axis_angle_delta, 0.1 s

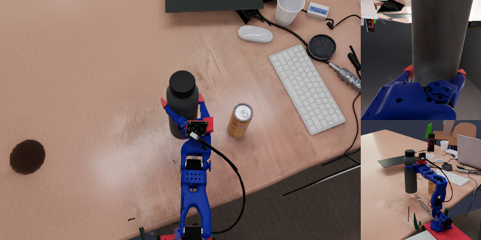R 318 -6 230, 100 -2 -6, 2 100 -1, 70. Camera 1 2 976, 34 2 -94, 1 -100 -2

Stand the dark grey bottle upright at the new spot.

position: -1.3 2.2 1.8; rotation: -0.01 0.07 1.00 3.3; gripper: 3.1
